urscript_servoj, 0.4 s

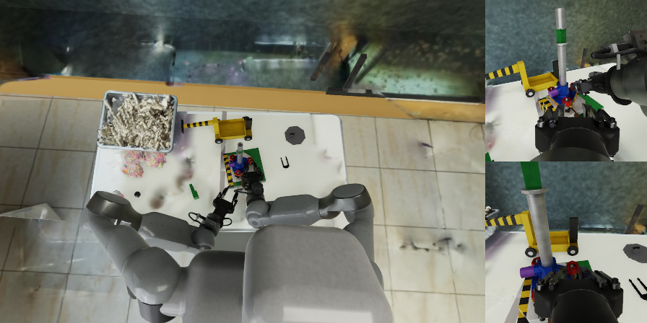R joints -12 71 -86 85 80 27 65, 499 16 97, 85 13 -52, 14 -99 -2, 25. L joints 14 -44 95 -107 -52 -28 -62, 360 83 145, 84 -33 -43, -37 -93 0, 37. Camera 70 47 1388, 32 0 -95, 5 -100 1
servoj([-0.2141, 1.2315, -1.4949, 1.4918, 1.3986, 0.4717, 1.1315]) # right
rq_move(185) # right
servoj([0.2461, -0.7705, 1.6597, -1.8678, -0.9108, -0.4841, -1.0868]) # left
rq_move(149) # left

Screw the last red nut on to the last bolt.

servoj([-0.2157, 1.2307, -1.4923, 1.4943, 1.4054, 0.4669, 1.1207]) # right
rq_move(141) # right
rq_move(148) # left
